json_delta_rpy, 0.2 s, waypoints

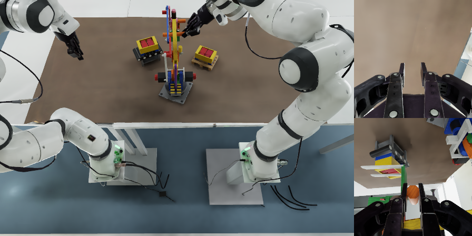R 500 -10 257, -7 70 -71, -100 -2 7, 19. L 355 471 269, -2 -2 -100, -97 -22 2, 28. Camera -294 6 982, 42 2 -91, 1 -100 -2

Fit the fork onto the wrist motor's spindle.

{"right": {"position": {"x": -0.1, "y": -0.2, "z": -0.1}, "rotation": {"roll": 0.1, "pitch": -0.2, "yaw": 0.0}, "grip": 0.00}, "left": {"position": {"x": 1.4, "y": -1.1, "z": 1.3}, "rotation": {"roll": 0.0, "pitch": 0.3, "yaw": 0.0}}}
